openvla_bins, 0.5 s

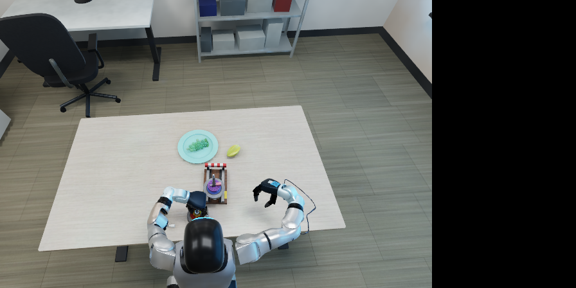R 209 270 1102, -47 88 10, -81 -47 35, 38, tips -56 58 113, -53 104 120, -62 49 36. L -92 337 1161, -6 70 71, 95 25 -17, 35, tips 3 60 124, 3 104 131, 42 42 54. Camera 1215, -1 -56 -83

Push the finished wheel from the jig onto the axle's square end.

128 128 128 128 128 128 112 128 128 128 128 128 128 128 128 128 128 119 115 128 126 129 57 128 128 128 128 128 128 128 128 128
